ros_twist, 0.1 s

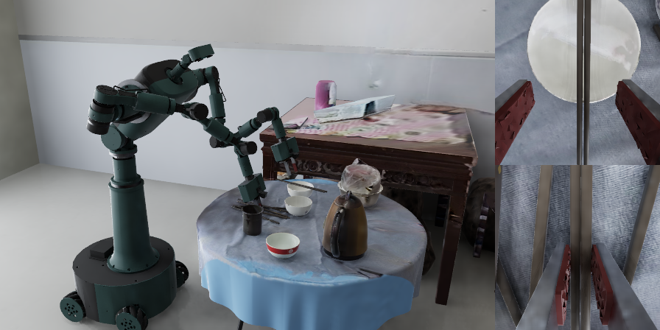R 432 37 15, 34 -4 -94, -11 -99 0, 12. L 511 266 124, 37 -10 -92, -26 -97 0, 51. Camera 1004 -1677 880, -32 88 -34, 94 34 0

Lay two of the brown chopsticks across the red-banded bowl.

right_twist: {linear: {x: -0.071, y: -0.021, z: 0.061}, angular: {x: 0.00, y: 0.00, z: 0.00}}
right_gripper: {position: 0.000}
left_twist: {linear: {x: 0.000, y: 0.000, z: 0.000}, angular: {x: 0.00, y: 0.00, z: 0.00}}
left_gripper: {position: 0.051}
